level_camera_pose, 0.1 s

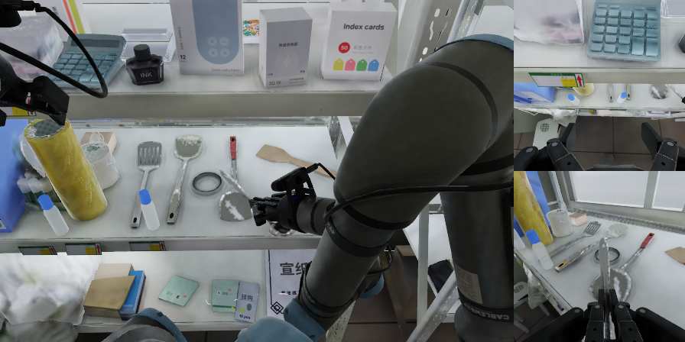R -2 647 594, -62 48 63, 74 8 67, 10. L -351 325 475, -4 87 49, 100 2 5, 87. Camera 1228, 0 67 74, 100 0 0
R500662399438548563574508567010 L412581369496587549600502505087

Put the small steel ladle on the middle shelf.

R506669413452556567583504556000 L412581369496587549600502505088
